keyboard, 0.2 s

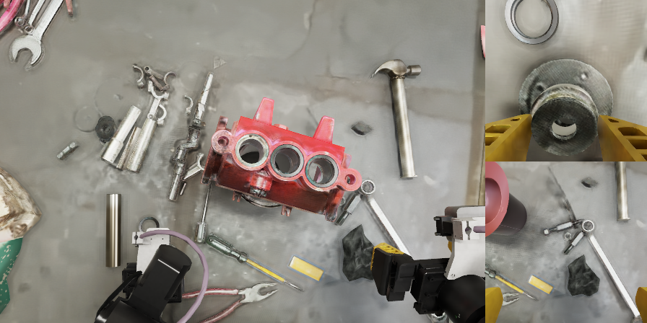R 280 494 -71, -3 89 45, 100 1 5, 94. L -110 764 -140, -2 98 19, 100 1 2, 47. Camera 808, 7 99 10, 100 -7 0

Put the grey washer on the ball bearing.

R> d1 f8 k1 q2 L> z29
